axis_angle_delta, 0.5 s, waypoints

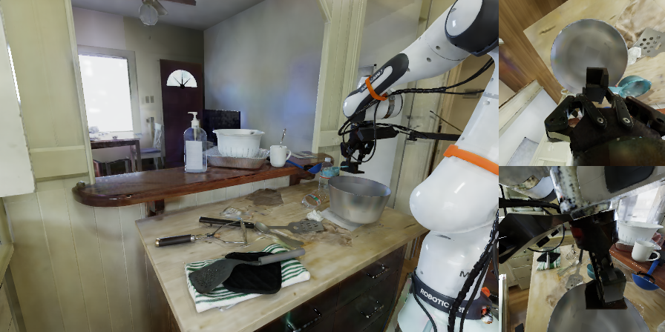R 363 -401 245, 14 -23 -96, 60 80 -10, 46. Camera 16 638 488, 64 -72 -26, -74 -67 3

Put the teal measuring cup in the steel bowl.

position: -6.0 -3.5 -9.2; rotation: 0.09 0.31 -0.95 8.3; gripper: 0.6
